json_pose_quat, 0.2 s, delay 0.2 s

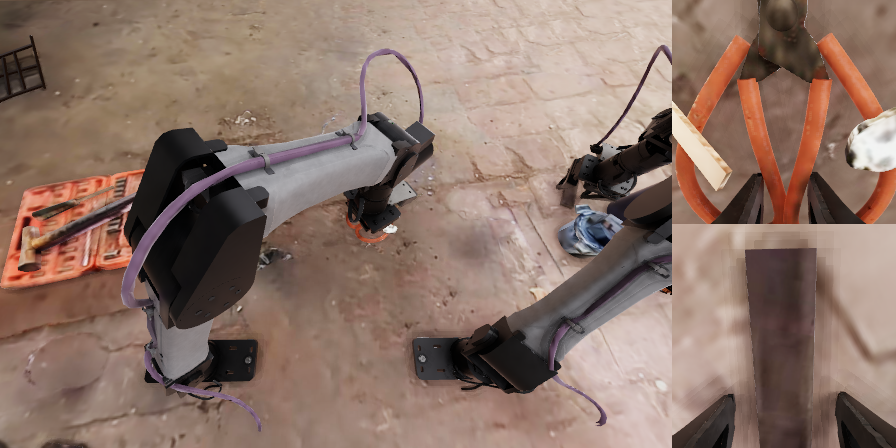R 370 -605 14, 13 -10 -99, -50 -87 2, 52. L 271 -72 57, -1 -2 -100, -85 -53 2, 22. Camera 60 -1 554, 38 0 -92, -1 -100 0
{"right": {"position": [0.370, -0.605, 0.014], "rotation": [0.030, 0.963, -0.256, 0.075], "gripper": 0.052}, "left": {"position": [0.271, -0.072, 0.057], "rotation": [0.012, 0.873, -0.487, 0.000], "gripper": 0.022}}

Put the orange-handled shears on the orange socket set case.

{"right": {"position": [0.366, -0.602, 0.049], "rotation": [0.033, 0.963, -0.256, 0.079]}, "left": {"position": [0.276, -0.009, 0.089], "rotation": [0.019, 0.877, -0.479, 0.035], "gripper": 0.000}}
